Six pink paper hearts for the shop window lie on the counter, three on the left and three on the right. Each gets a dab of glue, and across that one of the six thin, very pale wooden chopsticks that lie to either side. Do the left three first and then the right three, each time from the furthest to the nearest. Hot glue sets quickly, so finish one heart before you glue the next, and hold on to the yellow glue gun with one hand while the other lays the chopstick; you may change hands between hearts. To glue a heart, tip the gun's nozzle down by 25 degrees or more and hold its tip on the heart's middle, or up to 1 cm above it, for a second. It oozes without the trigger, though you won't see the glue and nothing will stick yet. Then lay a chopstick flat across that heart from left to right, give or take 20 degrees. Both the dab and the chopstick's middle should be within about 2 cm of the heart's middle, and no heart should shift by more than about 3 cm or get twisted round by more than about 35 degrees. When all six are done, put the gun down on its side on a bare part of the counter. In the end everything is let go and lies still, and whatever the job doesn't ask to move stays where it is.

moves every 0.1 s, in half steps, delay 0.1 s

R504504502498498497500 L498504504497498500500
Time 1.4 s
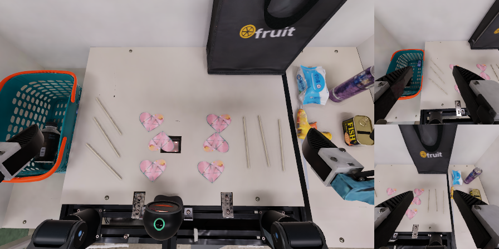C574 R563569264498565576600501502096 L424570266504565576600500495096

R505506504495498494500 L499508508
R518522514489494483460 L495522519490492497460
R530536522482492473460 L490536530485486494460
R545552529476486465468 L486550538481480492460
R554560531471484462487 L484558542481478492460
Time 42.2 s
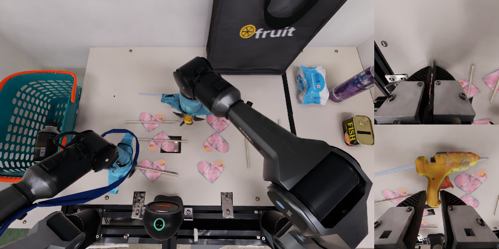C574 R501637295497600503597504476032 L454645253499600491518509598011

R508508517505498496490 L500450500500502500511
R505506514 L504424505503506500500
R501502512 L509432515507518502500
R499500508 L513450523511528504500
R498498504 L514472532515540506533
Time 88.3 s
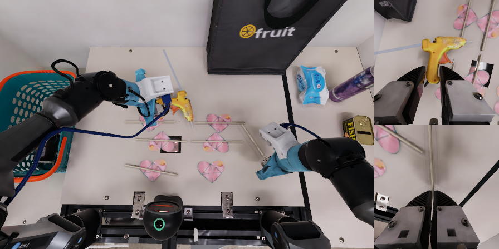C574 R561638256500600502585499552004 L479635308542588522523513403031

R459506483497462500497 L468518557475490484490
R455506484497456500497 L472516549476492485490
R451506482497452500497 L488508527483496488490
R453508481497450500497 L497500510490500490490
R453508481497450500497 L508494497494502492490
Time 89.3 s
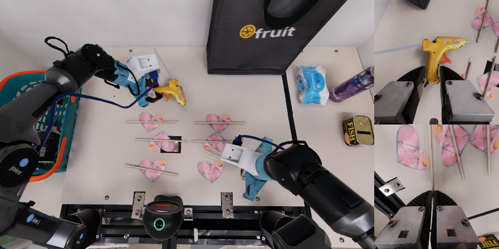C574 R542638251499600501535499594004 L474638318547587513530498405031

R451512489499450498497
R453516491499452498497
R465526494499462498497
R472532499500472500497
R481532502501484502497
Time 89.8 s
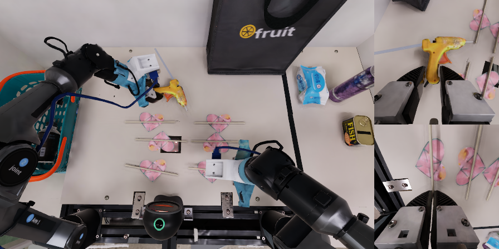C574 R535640249500600500506500600004 L474638318548587513530497405031

R490534497500492500497
R496530495
R500524493
R501518494
R501514494
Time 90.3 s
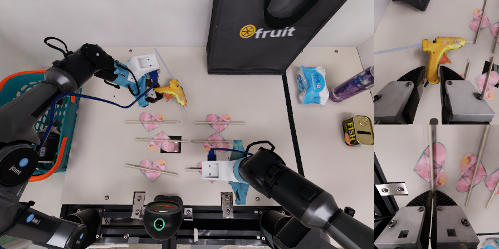C574 R534644250500600501503499600004 L474638318548587513530497405031

R501512494
R500512493
R501498494497498500515
R501482494497498500515
R502452496497502500510
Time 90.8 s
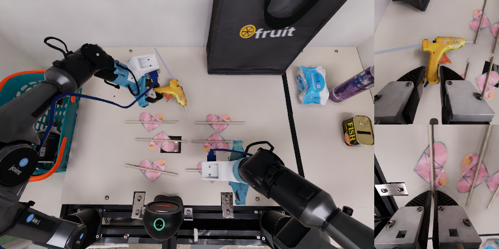C574 R534644249500600501502499600016 L474638318548587513530497405031

R500426497501504502500
R502426499
R513428497504516505500
R523434497505526506500
R522450499505524506500
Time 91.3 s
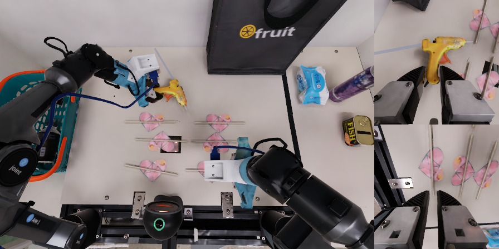C574 R535631250498600503507497600017 L474638318548587513530497405031

R528468501505530509533
R532482503507534510533
R528488501506532508519
R525496496505528509500
R524498495503526508500
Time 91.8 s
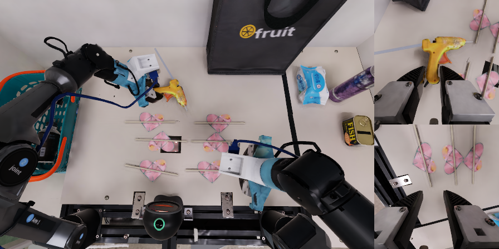C574 R542627251495599509525492596049 L474638318548587513530497405031

R520498497503524508500
R514498499505524509500
R510498500505520509500
R507498500505518509500
R508498501505520509500
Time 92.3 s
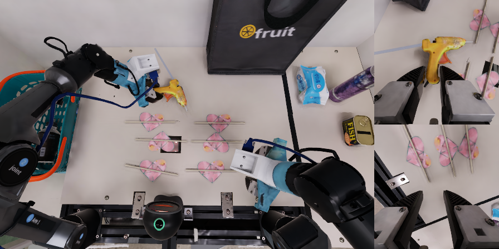C574 R546627251494599512538491592049 L474638318548587513530497405031

R506498501505518509500
R501498502503514508500
R496498501502510506500
R493498500502506506500
R493498500502506506500
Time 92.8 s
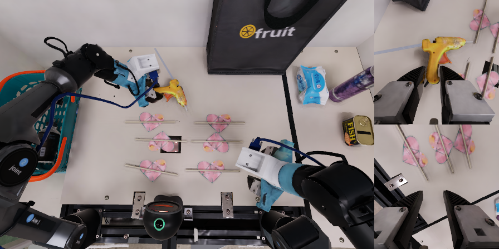C574 R548627251494599514544490589049 L474638318548587513530497405031

R493498500502504506500
R494498499
hold
hold
hold
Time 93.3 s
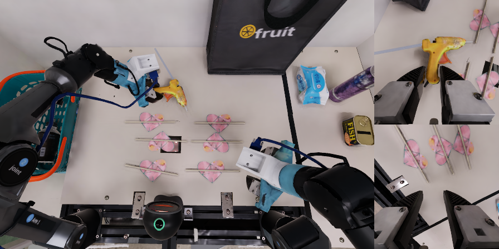C574 R547626251492599515546490588049 L474638318548587513530497405031

hold
L500506500
L500512500
L500524500
L500536497
L500542497
L498542497
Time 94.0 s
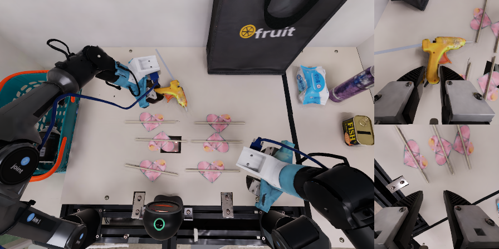C574 R547626251491598515546490588049 L474641318548587513529497404031

L499532498
L499524498
L499516498
L498514497
L498512497
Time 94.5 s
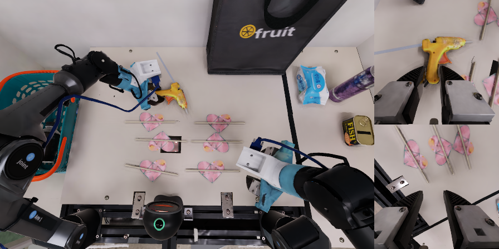C574 R547626251491598515546490588049 L474644318549586513529498404031

L498512497
L498508497498498501519
L498504497498498501519
L498480497498498501516
L496456495
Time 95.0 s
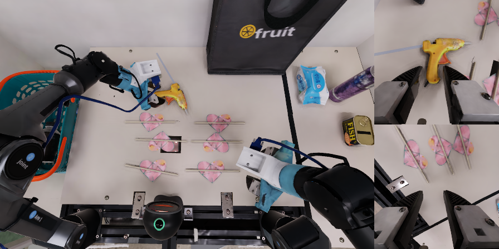C574 R547626251491598515546490588049 L474644318549586513530498405048

L481424492
L466402488
L461418485
L459442486
L473474488
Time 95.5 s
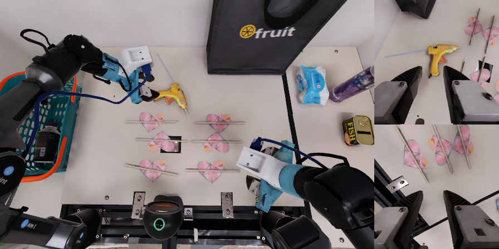C574 R547626251491598515546490588049 L470628318549586515531499405049

L483492491
L490498493
L494500495
L494500495
L494498495
